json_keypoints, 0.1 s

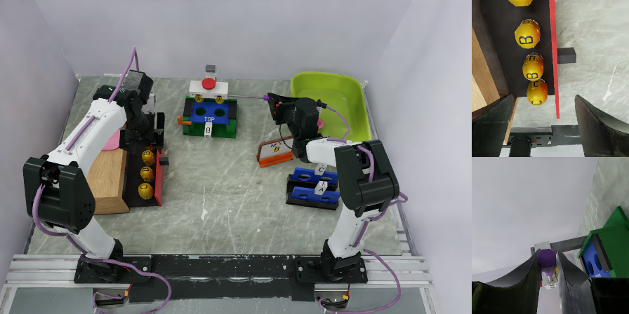R 500 -149 178, 96 20 -22, -22 1 -97, 16. L 310 226 158, 25 -2 -97, 1 -100 3, 70. Camera -178 0 946, 51 -3 -86, -1 -100 4
{"right": {"points": [385.5, -172.1, 204.4, 504.3, -148.7, 196.1, 496.3, -148.4, 160.9]}, "left": {"points": [279.9, 229.1, 274.4, 310.5, 181.2, 159.5, 309.3, 271.2, 157.0]}}

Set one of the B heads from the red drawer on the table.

{"right": {"points": [385.6, -172.1, 204.2, 503.6, -148.7, 192.5, 497.1, -148.4, 164.1]}, "left": {"points": [278.2, 238.7, 268.0, 330.7, 197.2, 158.8, 324.9, 286.6, 158.8]}}
